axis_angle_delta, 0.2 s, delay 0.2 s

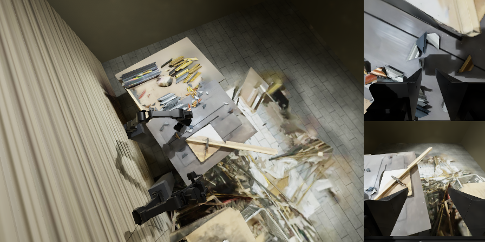R 356 -314 326, 77 -4 -64, -3 -100 2, 86. L 430 142 112, 14 -17 -98, -81 -58 -2, 29. Camera 296 -107 1340, 10 22 -97, 91 -42 0

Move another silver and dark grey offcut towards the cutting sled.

right position: 0.0 0.0 0.0
left position: 1.1 0.9 -0.1; rotation: 0.30 0.24 0.93 5.4; gripper: 3.4
